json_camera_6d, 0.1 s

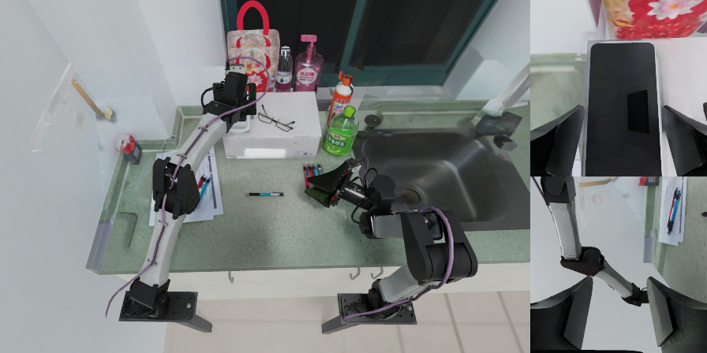R 133 24 843, -86 -43 27, 0 53 85, 60. L -100 -253 1022, -3 -49 87, 100 0 3, 85. Camera 920, 0 -52 -85
{"right": {"position": [0.133, 0.024, 0.843], "rotation": [0.503, -0.732, 0.459, 0.000, 0.531, 0.847], "gripper": 0.060}, "left": {"position": [-0.100, -0.253, 1.022], "rotation": [0.014, -0.870, -0.493, 0.999, -0.003, 0.034], "gripper": 0.085}}

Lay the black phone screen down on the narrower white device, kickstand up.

{"right": {"position": [0.133, 0.024, 0.843], "rotation": [0.503, -0.733, 0.458, 0.000, 0.530, 0.848], "gripper": 0.060}, "left": {"position": [-0.096, -0.251, 0.976], "rotation": [0.011, -0.871, -0.491, 1.000, -0.004, 0.029], "gripper": 0.087}}
